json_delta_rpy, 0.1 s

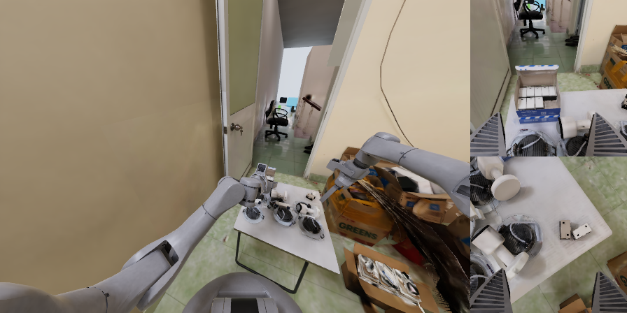R 564 -480 132, 18 13 -97, 57 -82 0, 119. L 614 -136 192, 76 -37 -53, -43 -90 0, 119. Base. Camera 38 26 686, 86 1 -50, 1 -100 -1

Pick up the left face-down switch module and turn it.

{"base": {"forward": 4.7, "left": -1.7, "turn_left": 0.3}}
